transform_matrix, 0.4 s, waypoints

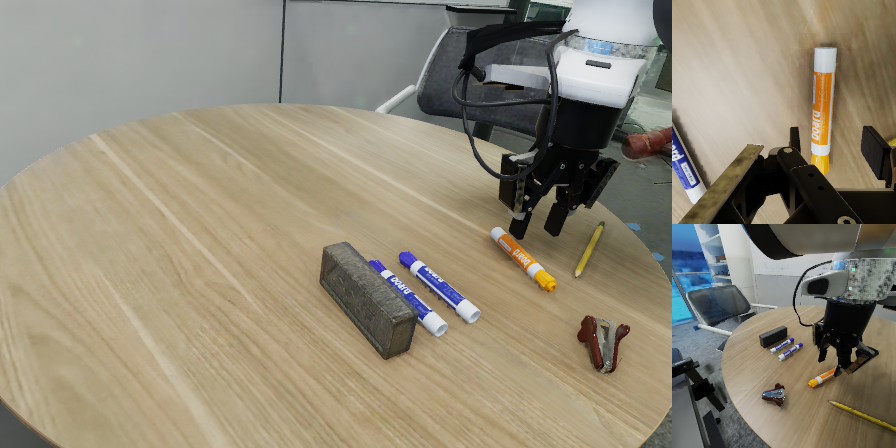R 613 -96 55, -1 0 -100, -28 -96 0, 50. Camera 353 387 323, 69 -50 -52, -53 -84 11
matrix: 0.961 -0.277 -0.007 0.613 -0.277 -0.961 0.000 -0.096 -0.007 0.002 -1.000 0.055; gripper: 0.050

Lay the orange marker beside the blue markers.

matrix: 0.961 -0.276 -0.003 0.619 -0.276 -0.961 0.000 -0.096 -0.003 0.001 -1.000 0.018
